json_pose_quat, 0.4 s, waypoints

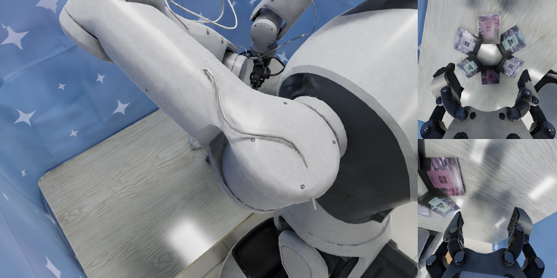R 393 -196 77, -1 0 -100, 51 -86 0, 92. L 330 -6 151, 19 -32 -93, -87 -50 0, 110. Camera -101 425 833, 45 -37 -81, -63 -78 0
{"right": {"position": [0.393, -0.196, 0.077], "rotation": [0.001, 0.965, 0.262, -0.003], "gripper": 0.092}, "left": {"position": [0.330, -0.006, 0.151], "rotation": [0.096, 0.850, -0.492, 0.165], "gripper": 0.110}}

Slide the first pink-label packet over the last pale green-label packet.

{"done": true}
